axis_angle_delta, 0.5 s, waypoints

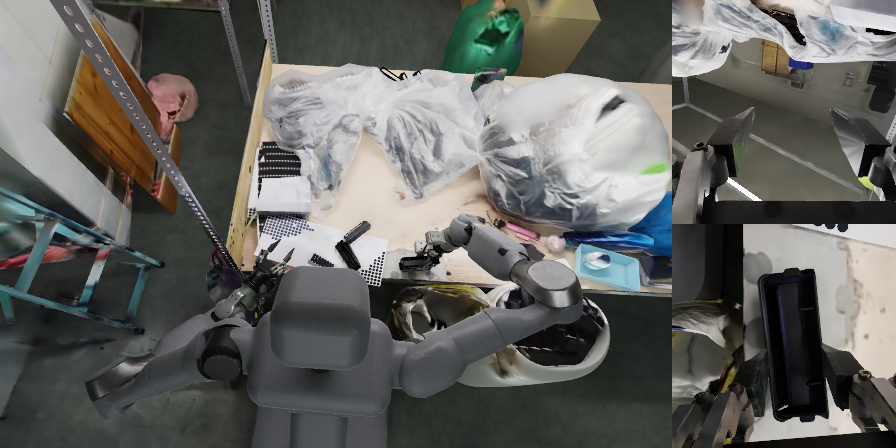R 427 -319 57, 0 26 -97, 99 17 4, 42. L 397 174 168, 87 -50 0, 49 86 -12, 62. Camera -109 -20 1342, 46 2 -89, 9 -100 2

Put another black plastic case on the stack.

right position: 0.0 0.0 -0.4; rotation: -0.40 0.73 0.56 0.7; gripper: 5.6
left position: 0.0 0.0 0.0; rotation: -0.05 -0.55 -0.83 0.1; gripper: 6.3
